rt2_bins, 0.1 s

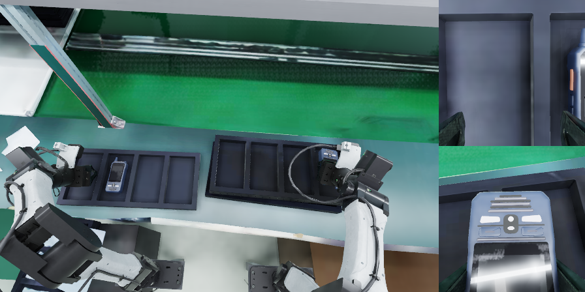R 341 -343 152, 63 -5 -77, -13 -99 -4, 54. L 297 475 75, 41 -1 -91, 2 -100 2, 73. Camera 76 11 837, 42 0 -91, 5 -100 2

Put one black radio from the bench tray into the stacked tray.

0 129 119 115 127 126 127 223 128 128 128 128 128 128 66
